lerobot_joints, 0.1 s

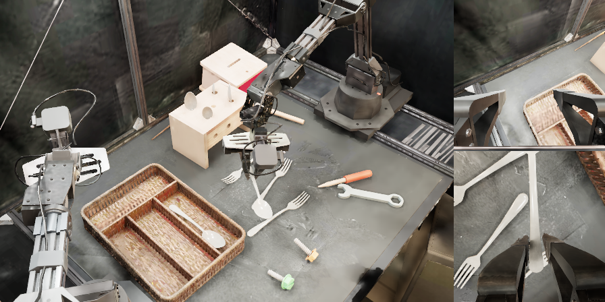R joints -3 19 3 4 59 -56, 17 -1 92, -7 16 -98, 62 78 9, 12. L joints 53 -52 56 10 36 -9, 229 330 220, 66 -38 -65, -50 -87 0, 60. Camera -464 611 917, 49 -53 -69, -74 -67 0
{"right_j1.pos": -3.5, "right_j2.pos": 19.4, "right_j3.pos": 3.0, "right_j4.pos": 4.2, "right_j5.pos": 59.1, "right_j6.pos": -56.2, "right_grip.pos": 20, "left_j1.pos": 53.3, "left_j2.pos": -52.0, "left_j3.pos": 56.0, "left_j4.pos": 9.8, "left_j5.pos": 36.0, "left_j6.pos": -9.3, "left_grip.pos": 100}

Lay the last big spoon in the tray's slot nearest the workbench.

{"right_j1.pos": -5.5, "right_j2.pos": 23.5, "right_j3.pos": -3.9, "right_j4.pos": 4.8, "right_j5.pos": 61.8, "right_j6.pos": -62.2, "right_grip.pos": 0, "left_j1.pos": 53.3, "left_j2.pos": -52.0, "left_j3.pos": 56.0, "left_j4.pos": 9.8, "left_j5.pos": 36.0, "left_j6.pos": -9.3, "left_grip.pos": 100}
